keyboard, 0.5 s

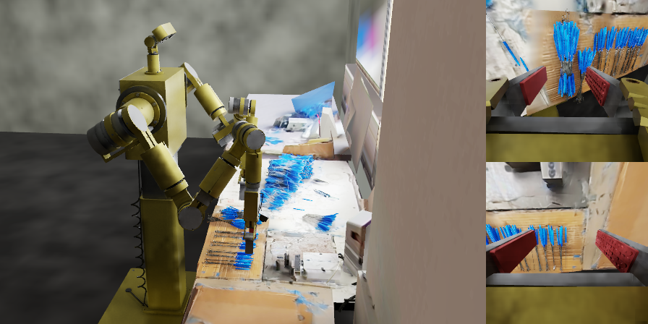R 24 763 1335, -2 100 0, -12 -1 -99, 83. L 4 766 1705, -10 92 -38, -22 -40 -89, 59. Camera 851, 0 34 94, 100 0 0

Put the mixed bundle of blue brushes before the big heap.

L> d2 f3 s2
